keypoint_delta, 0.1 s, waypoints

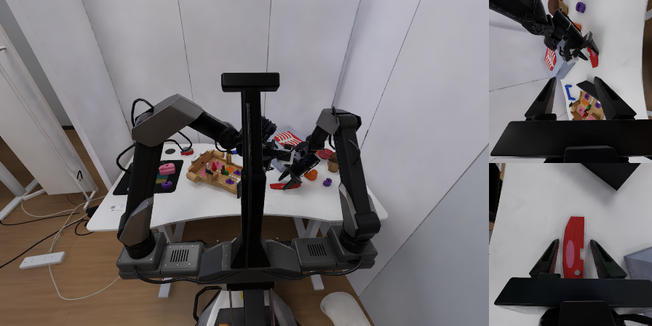R 178 653 701, -64 77 -8, -13 0 99, 57. L 105 432 596, 53 62 58, -20 76 -62, 67. Camera 673, 0 61 80, 100 0 0

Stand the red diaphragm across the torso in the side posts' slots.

R500508499500500503502501494 L501500500498503497500496502
